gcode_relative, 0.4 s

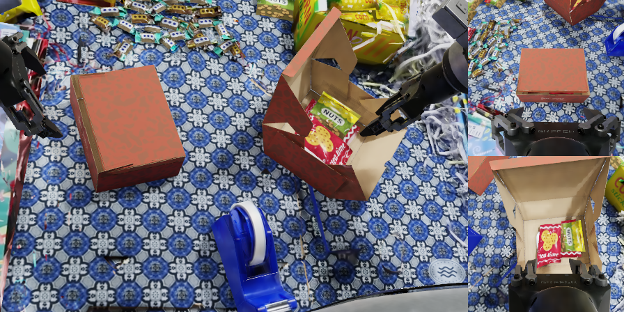R 450 -257 131, 13 23 -96, 71 -70 -7, 56. L 467 220 132, 11 -51 -85, -98 -21 0, 101. Camera 7 217 855, 45 -28 -85, -13 -96 25

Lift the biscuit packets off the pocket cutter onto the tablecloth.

T1 G91 G1 X9.8 Y21.0 Z-80.0 A-2.0 B-1.7 C-1.6 S66.5
T2 G91 G1 X0.0 Y0.0 Z0.0 A0.0 B0.0 C0.0 S101.8
